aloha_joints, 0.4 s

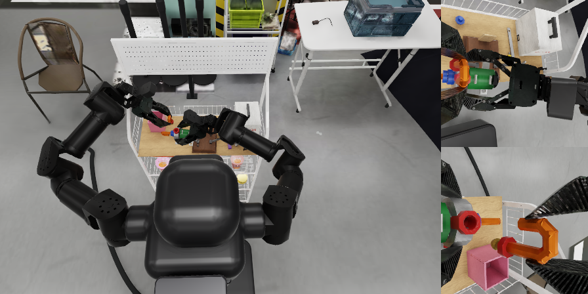R joints -54 -26 64 -100 -34 44 30, 496 122 193, 20 76 -61, 98 -13 15, 60. L joints -67 54 -55 -102 26 37 -76, 496 143 308, 3 -64 -77, -99 6 -9, 35. Camera -196 -49 1268, 50 -3 -87, -3 -100 2
[-1.166, 0.949, -0.968, -1.778, 0.456, 0.652, -1.323, 0.37, -0.951, -0.456, 1.110, -1.742, -0.585, 0.776, 0.515, 0.64]

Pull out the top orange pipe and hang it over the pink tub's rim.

[-1.101, 0.951, -0.909, -1.822, 0.537, 0.908, -1.069, 0.00, -0.865, -0.567, 1.144, -2.001, -0.454, 0.785, 0.257, 0.20]
